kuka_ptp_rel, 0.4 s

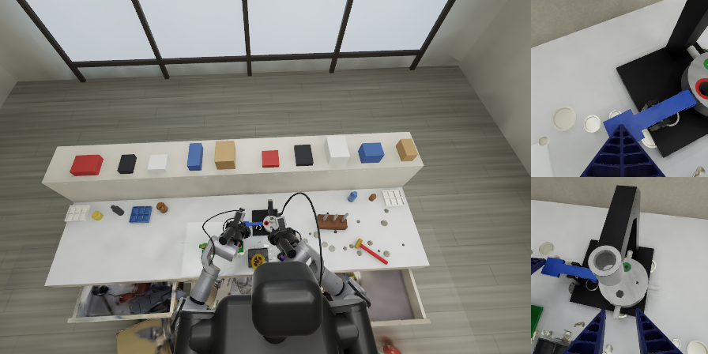R joints -22 -21 36 -129 -3 86 -52, 399 -48 159, 68 24 -69, 25 -96 -8, 29. L joints -15 20 -18 -108 17 63 84, 458 110 82, 64 -29 -71, -41 -91 0, 0. Camera 31 19 1317, 49 -2 -87, -5 -100 0

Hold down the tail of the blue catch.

R: PTP_REL {A1 5.88, A2 0.22, A3 9.90, A4 6.76, A5 16.53, A6 -11.58, A7 7.89}
R: GRIP(28.9)
L: PTP_REL {A1 -0.16, A2 0.44, A3 -0.36, A4 0.00, A5 0.08, A6 -0.12, A7 -0.36}
